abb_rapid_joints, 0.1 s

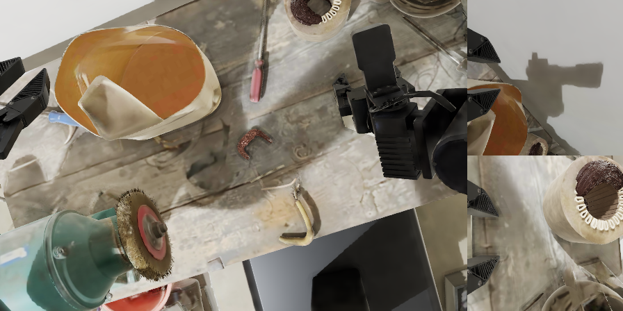R joints 4 -19 16 -115 -64 65 -54, 363 -156 15, 41 1 -91, 1 -100 0, 51. L joints -6 28 10 -138 -24 77 -78, 453 271 287, 59 -46 -67, -61 -79 0, 34. Camera 290 -71 850, 0 19 -98, -25 -95 -18
T_ROB_R: MoveAbsJ [3.8,-18.9,15.6,-114.7,-64.0,64.9,-53.7], vmax, fine, tool0;
T_ROB_R: g_MoveTo 50.8;
T_ROB_L: MoveAbsJ [-5.8,27.9,9.5,-137.5,-24.4,77.3,-77.5], vmax, fine, tool0;
T_ROB_L: g_MoveTo 34.3;

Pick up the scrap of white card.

T_ROB_R: MoveAbsJ [6.9,-20.0,15.9,-117.3,-64.1,63.8,-53.9], vmax, fine, tool0;
T_ROB_R: g_MoveTo 50.0;
T_ROB_L: g_MoveTo 33.4;
